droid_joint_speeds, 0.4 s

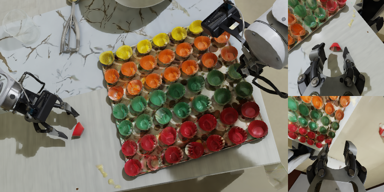R joints -1 -14 -4 -114 -7 10 65, 388 -303 152, 23 13 -97, 51 -86 0, 51. L joints 8 -68 42 -37 95 -40 79, 384 177 41, -45 -62 -64, -81 59 0, 52. Camera 103 -218 874, 34 20 -92, -15 -95 -27

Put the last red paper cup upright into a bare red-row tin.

[0.00, 0.00, 0.00, 0.00, 0.00, 0.00, 0.00, 0.57, 0.10, -0.09, 0.01, 0.19, 0.02, 0.04, 0.08, 0.57]
